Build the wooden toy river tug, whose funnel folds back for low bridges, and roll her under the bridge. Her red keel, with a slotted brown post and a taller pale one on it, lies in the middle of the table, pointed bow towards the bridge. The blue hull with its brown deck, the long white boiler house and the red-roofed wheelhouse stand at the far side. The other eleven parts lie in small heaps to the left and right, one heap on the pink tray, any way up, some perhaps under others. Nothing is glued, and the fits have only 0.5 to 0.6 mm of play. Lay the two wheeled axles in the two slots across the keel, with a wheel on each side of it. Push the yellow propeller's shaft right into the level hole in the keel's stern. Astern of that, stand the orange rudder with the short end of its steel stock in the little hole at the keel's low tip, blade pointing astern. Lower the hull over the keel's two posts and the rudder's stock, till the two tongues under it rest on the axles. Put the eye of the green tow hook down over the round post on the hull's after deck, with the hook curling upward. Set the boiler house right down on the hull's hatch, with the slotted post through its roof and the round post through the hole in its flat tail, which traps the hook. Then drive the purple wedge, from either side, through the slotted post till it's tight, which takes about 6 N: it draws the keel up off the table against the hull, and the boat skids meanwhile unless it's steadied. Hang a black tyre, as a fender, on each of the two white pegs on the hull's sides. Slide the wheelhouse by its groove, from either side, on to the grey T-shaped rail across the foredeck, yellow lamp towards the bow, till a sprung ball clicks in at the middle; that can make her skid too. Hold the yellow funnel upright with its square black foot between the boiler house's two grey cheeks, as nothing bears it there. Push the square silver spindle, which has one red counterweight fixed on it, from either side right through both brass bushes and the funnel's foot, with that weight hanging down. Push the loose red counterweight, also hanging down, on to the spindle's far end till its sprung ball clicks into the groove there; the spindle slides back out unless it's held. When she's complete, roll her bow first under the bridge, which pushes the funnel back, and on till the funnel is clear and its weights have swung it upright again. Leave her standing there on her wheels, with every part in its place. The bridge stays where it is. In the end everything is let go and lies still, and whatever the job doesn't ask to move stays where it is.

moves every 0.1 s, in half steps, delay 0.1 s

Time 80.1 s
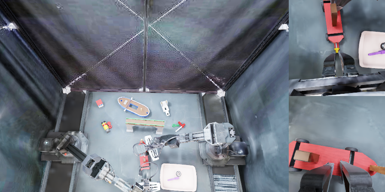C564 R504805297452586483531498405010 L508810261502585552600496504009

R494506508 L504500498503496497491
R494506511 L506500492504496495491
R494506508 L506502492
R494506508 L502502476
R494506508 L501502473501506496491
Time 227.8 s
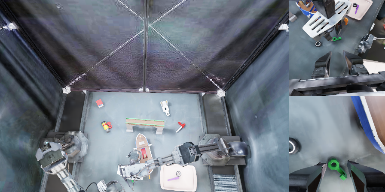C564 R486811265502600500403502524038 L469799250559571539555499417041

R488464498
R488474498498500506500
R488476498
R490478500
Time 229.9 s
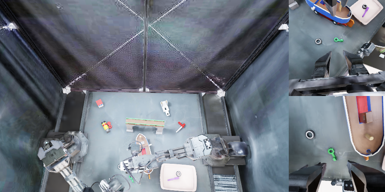C564 R492784272493600497400493498038 L472799252550577539570490429041

R546452532503474503500 L513482497480478499500
R534468525503482503500 L511482499484484500500
R538472526503482503500 L508484499484482500488
R547472528504478501500 L510484498483480499488
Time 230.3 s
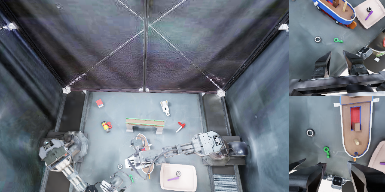C564 R497775276490599496402489486038 L473799253545581538577486438041

R555460531503474503500 L513484497480478499493
R538478523503482500500 L510486498484484500500
R541484526503482500500 L511486496484482500500
R553484527504476501500 L511488496483478499500
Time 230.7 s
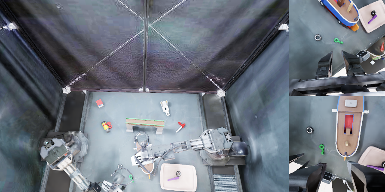C564 R505766281486599496405486471038 L475798253540585535584482449029

R560472531504474501500 L513488497480476499500
R541488520503484500500 L508490499487484500500
R543494520504484498500 L510490498486484501500
R555496524506476499500 L511492496483480502500
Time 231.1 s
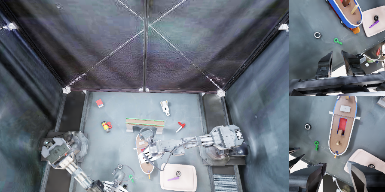C564 R513758285483599496411483458038 L477797253535588533590479461029

R563486527506472502500 L513494497480476502500
R567490531506472502500 L514498501480474502500
R569494530507472501500 L514500499482474503500
R565498527507474501500 L514500499482474503500
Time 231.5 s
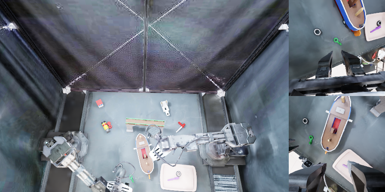C564 R525752289479598496420481443038 L479797253529592528594477476029

R567504526507472501500 L511504499482474506500
R571508527508472499500 L513504497482474506500
R565512524508474499500 L511506499483476505500
R566518523508472499500 L513506500482474506500
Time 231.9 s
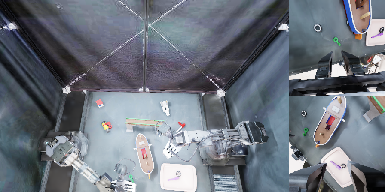C564 R537747293475597496433480428038 L481797254522595522597479493029

R571524524510470498500 L511508499482472506500
R562524522508474499500 L513506500484474507500
R562528519510474498500 L513508500484474507500
R567534518510472498500 L511508499484472507500
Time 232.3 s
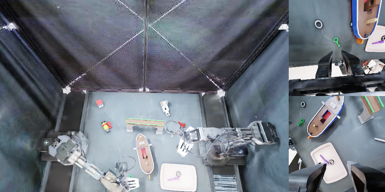C564 R549746297472596496446481418038 L483798254516597517598482508029

R559536517510474498500 L511508499485474506500
R559540517510474498500 L510510500484474507500
R561544516511472496500 L510510500482472509500
R551544513511476496500 L510510500485474509500
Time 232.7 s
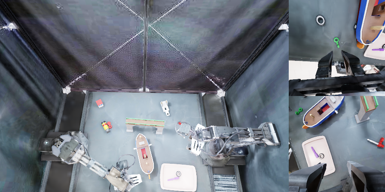C564 R563747300467594497465485408038 L485800255509599509596489527029

R550550512509476495500 L512510502485476509500
R547552512511474493500 L510508498487476507500
R542550511511478493500 L508508499487478507500
R526542506506484492500 L507506498491484505500
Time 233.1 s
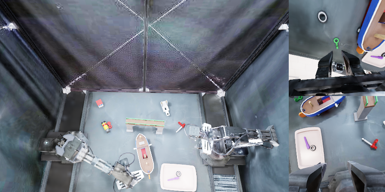C564 R574751302463593499481491402038 L486802256503600502591497541029

R520540504505486491500 L504502498493490502500
R517542504505488491500 L501498496
R515540504505490491500 L501498493
R510536500503492490500 L501498493
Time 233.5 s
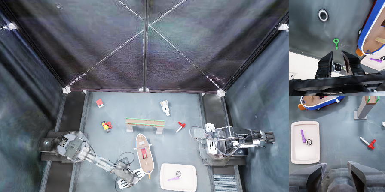C564 R579754303462592499490495401038 L487803256501600500589499545029

R506534502503492490500 L501498493
R506534502503492490500 L501498496
R506532502503494490500 L501498496
R506532502500494490500
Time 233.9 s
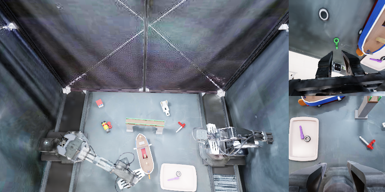C564 R582756303461592500494497400038 L487803256501600499589500546029

R502530501502494488500
R499528502500498487500
R496526499499498489500
R494524498499498489500
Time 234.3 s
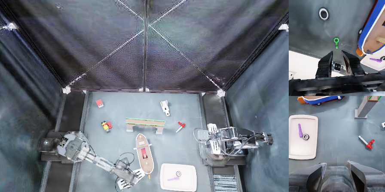C564 R583757304460592500497499400038 L487803256501600499589500546029

R494524498499500489500
R493524497497500487500
R493518497499500489500
R496512499498500493500
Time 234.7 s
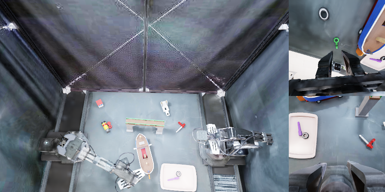C564 R583759304463593500497499400038 L487803256501600499589500546029

R497506500
hold
hold
hold
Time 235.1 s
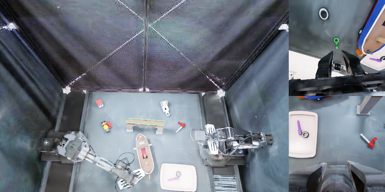C564 R583760304465594499497498400038 L487803256501600499589500546029

hold
hold
L500514500
L499528502
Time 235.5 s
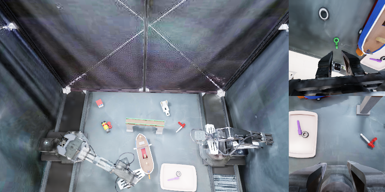C564 R583760304465594499497498400038 L487803256501600498589499546029

L499540504
L493548505
L492542504
L491534505
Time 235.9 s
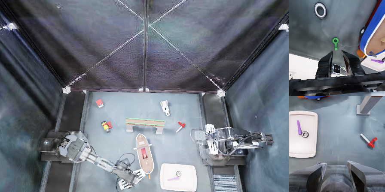C564 R583760304465594499497498400038 L488808255503600498589498546029

L491524505
L491516505
L491514505
L491512505
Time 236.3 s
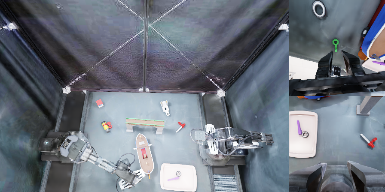C564 R583760304465594499497498400038 L488810255503600498589499546029

L495508503502500501470
L496506502502500501470
L499502502500500500484
L499502502500500500493
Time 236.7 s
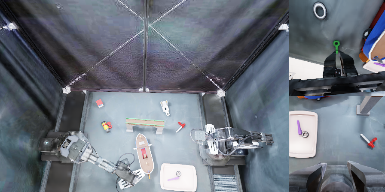C564 R583760304465594499497498400038 L488811256502600498589499546007

L500500500500500500493
L500500500500500500493
L499482502
L499462502
L500444500
L508426496
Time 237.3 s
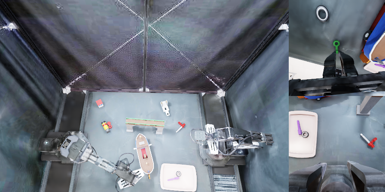C564 R583760304465594499497498400038 L486810257499600500589501546007

L512438494497500495493
L512458494497500495493
L513470493497500495493
L513474493497500495493
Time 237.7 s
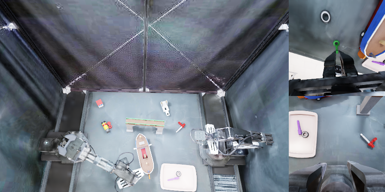C564 R583760304465594499497498400038 L486805257498600500589501546007

L513476493497500495493
L512476494497500495493
L509480495497500495493
L505486497
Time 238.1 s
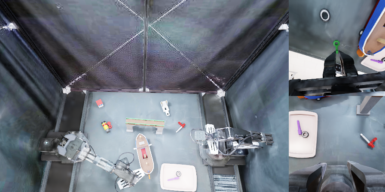C564 R583760304465594499497498400038 L487803256500600499589501546007

L503494500
L504498501
hold
hold
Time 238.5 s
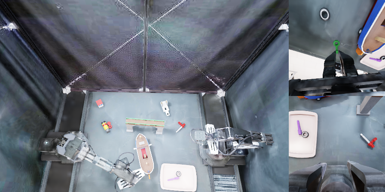C564 R583760304465594499497498400038 L487802256501600498589500546007

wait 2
L527474504499504494493
L556448507497508487493
L577432516497512485493
L587426526499514486493
L578450540502516494493
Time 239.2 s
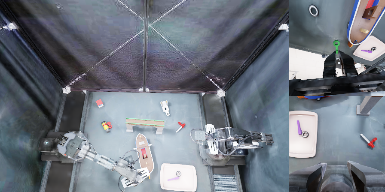C564 R583760304465594499497498400038 L497791257509599495591493540007

L562476545506516499493
L546494542507514503493
L532500531506510505493
L516512528507508508493
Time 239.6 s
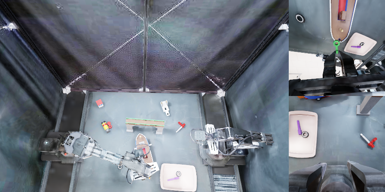C564 R583760304465594499497498400038 L508784264512599496594490531007

L509520528505506509493
L506524528505506509493
L504524524505506509493
L502522520505504509493
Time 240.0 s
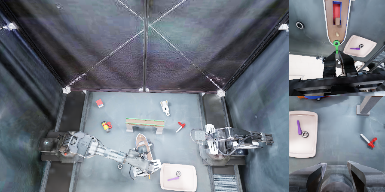C564 R583760304465594499497498400038 L510785269508600498596493527007

L501522518505504507493
L501520518505504507493
L501522518505504507493
L502520517505504507493
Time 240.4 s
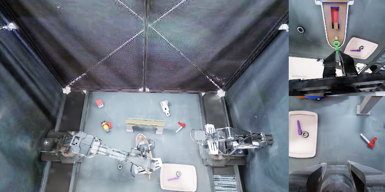C564 R583760304465594499497498400038 L511786271505600500597495524007

L501516511503502505493
L499514504
L499512502
L499514502
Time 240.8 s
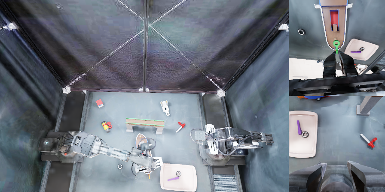C564 R583760304465594499497498400038 L511787273504600501597496523007

L499514502
L499510502
L499504502
hold
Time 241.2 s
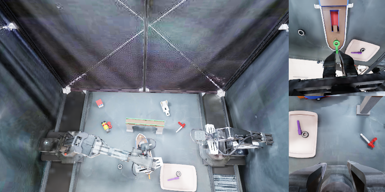C564 R583760304465594499497498400038 L511788273502600501597497523007

hold
L500506500
L500512500
L500514500
L497514500
L496516502
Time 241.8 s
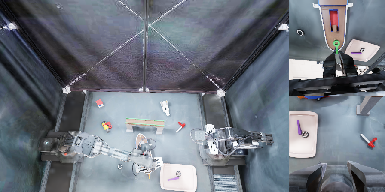C564 R583760304465594499497498400038 L511789273503600501597497523007

L494520501
L494516501
L494512501
L494512501
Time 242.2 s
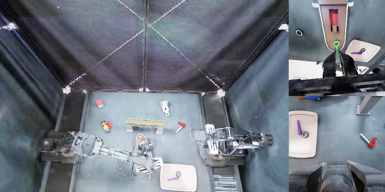C564 R583760304465594499497498400038 L511790273503600501597497523007

L494510501
L495508503
L496506502
L499504502
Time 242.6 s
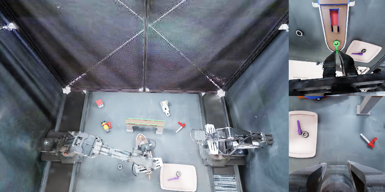C564 R583760304465594499497498400038 L511791273502600501597497523007

hold
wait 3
L499508502
L500514500497500500493
L500518503
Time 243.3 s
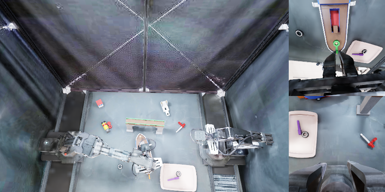C564 R583760304465594499497498400038 L511793273502600501597498523007

L500518500496500499493
L500518500
L502516501
L500514500497500500493
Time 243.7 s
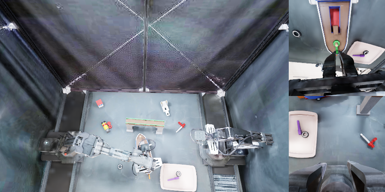C564 R583760304465594499497498400038 L511796273503600500597498523007

L500516500
L499510502
L500504500
hold
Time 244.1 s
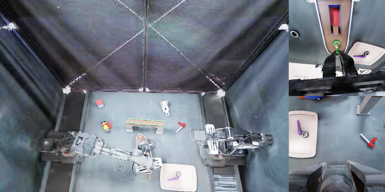C564 R583760304465594499497498400038 L511798273502600499597498523007

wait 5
L499502502500500500515
L499502502500500500515
L500502500500500500511
hold
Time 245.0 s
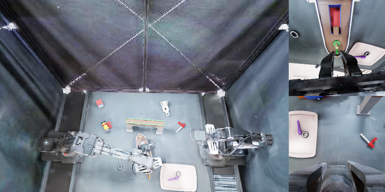C564 R583760304465594499497498400038 L511799273502600498597498523020

hold
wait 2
R479478494499500507500 L501488498
R460454489500498516500 L501480498
R453444485499496517500 L501478498
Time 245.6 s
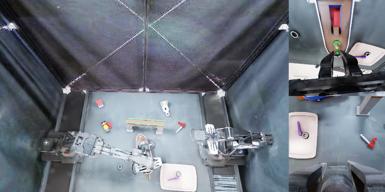C564 R582760304464593499496498400038 L510799273502600499597498523021

R445438492499500520500 L506466499
R440436498499508520500 L507456501
R435432501498510522500 L509448502
R457454499499504514500 L507456501498500493500
